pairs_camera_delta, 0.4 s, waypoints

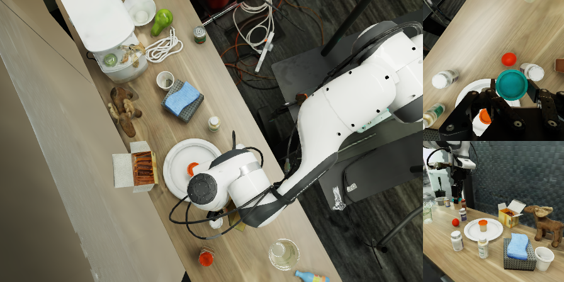R 42 173 1135, 19 21 96, -41 91 -12, 51. Camera 1321, 0 -14 -99

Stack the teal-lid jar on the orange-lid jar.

position x=-95 y=-88 z=+28 rotation rx=-1.1 ry=+0.0 rz=-1.6 grip=-40
